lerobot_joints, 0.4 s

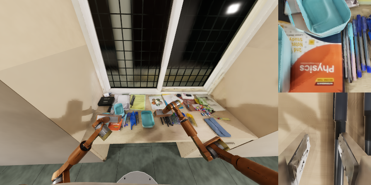R joints 138 -86 -99 -83 12 96 20, 642 -218 27, 34 4 -94, 13 -99 0, 24. L joints 61 105 -56 -113 29 99 -39, 554 211 147, 67 0 -74, -4 -100 -3, 84. Base. Camera 161 -3 737, 78 1 -63, 2 -100 1
{"right_j1.pos": 138.1, "right_j2.pos": -85.8, "right_j3.pos": -99.3, "right_j4.pos": -83.2, "right_j5.pos": 12.5, "right_j6.pos": 95.7, "right_j7.pos": 19.9, "right_grip.pos": 28, "left_j1.pos": 60.8, "left_j2.pos": 105.4, "left_j3.pos": -55.6, "left_j4.pos": -112.7, "left_j5.pos": 28.6, "left_j6.pos": 98.8, "left_j7.pos": -38.5, "left_grip.pos": 100, "forward.pos": 0.0, "left.pos": 0.0, "turn_left.pos": 0.0}

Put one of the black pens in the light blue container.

{"right_j1.pos": 138.6, "right_j2.pos": -84.1, "right_j3.pos": -97.5, "right_j4.pos": -87.7, "right_j5.pos": 13.9, "right_j6.pos": 100.3, "right_j7.pos": 19.5, "right_grip.pos": 28, "left_j1.pos": 60.8, "left_j2.pos": 105.4, "left_j3.pos": -55.6, "left_j4.pos": -112.7, "left_j5.pos": 28.6, "left_j6.pos": 98.8, "left_j7.pos": -38.5, "left_grip.pos": 100, "forward.pos": 0.0, "left.pos": 0.0, "turn_left.pos": 0.0}
